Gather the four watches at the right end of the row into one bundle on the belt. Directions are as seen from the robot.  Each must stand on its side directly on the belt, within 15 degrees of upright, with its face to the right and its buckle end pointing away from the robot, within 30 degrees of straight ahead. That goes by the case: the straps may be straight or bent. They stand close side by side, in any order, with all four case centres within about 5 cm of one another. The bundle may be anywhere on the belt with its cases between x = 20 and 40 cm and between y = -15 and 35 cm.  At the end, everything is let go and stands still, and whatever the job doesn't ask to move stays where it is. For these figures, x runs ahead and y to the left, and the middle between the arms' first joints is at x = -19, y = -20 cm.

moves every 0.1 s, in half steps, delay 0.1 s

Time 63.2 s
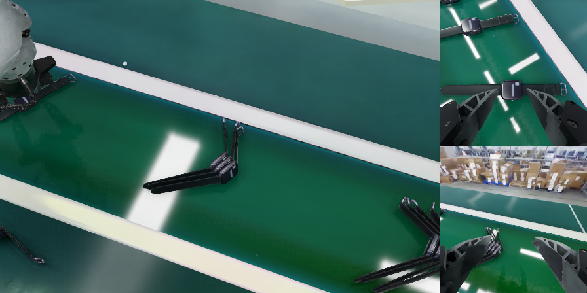C557 R604662309508556582600501490079e551659205 L402697396478594527578500563052e419603307

L498510501
L497506499
L499504498
L501504497
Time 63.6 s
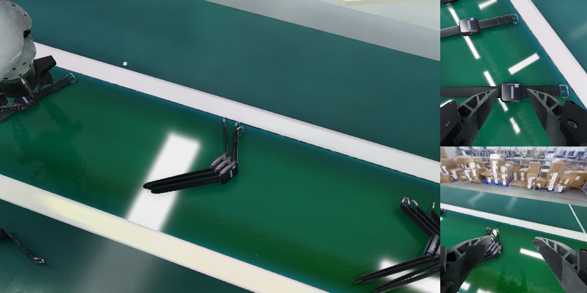C557 R604662309508556582600501490079e551659205 L402697397478594527578500563052e420604307

L501504497
L499504498
L501504497
L501504497
L501504497
L501504497
L501504497
L501504497
L501504497
L499504496
L499504496499500498495
L501504497499500498495
L501504497500500500494
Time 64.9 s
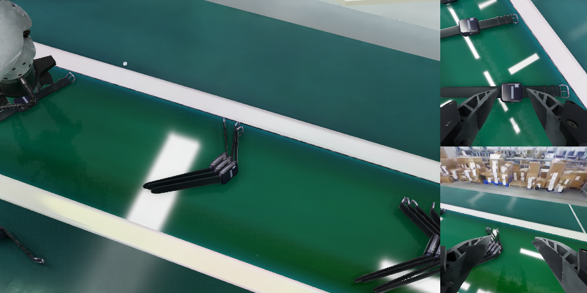C557 R604662309508556582600501490079e551659205 L402697397478594527578500563050e420604307

L501504497500500500494
L503504497499500498494
L503504497497500499494
L503504497498500501494
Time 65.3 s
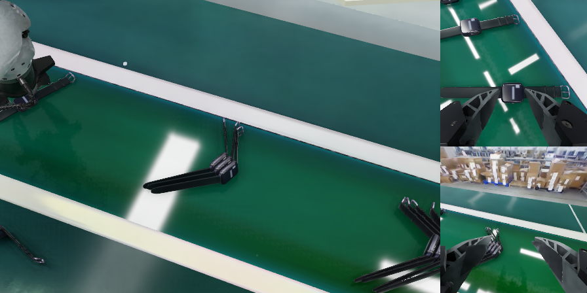C557 R604662309508556582600501490079e551659205 L401697397478594527578500563045e420604307

L504504499500500500494
L503504497499502498494
L503504497499502498494
L503504497498500501495
